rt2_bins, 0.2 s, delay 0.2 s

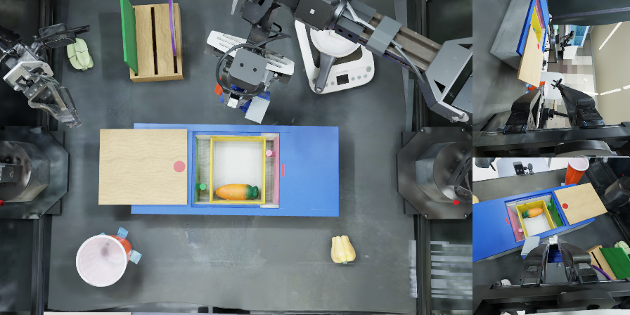R 130 -2 172, -64 30 -71, 32 94 10, 16. L 89 288 183, -68 -71 -20, -15 -14 98, 30. Camera -17 -1 848, 6 -1 -100, 0 -100 1

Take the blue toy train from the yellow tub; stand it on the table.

0 145 126 97 136 164 120 255 128 128 128 128 128 128 129
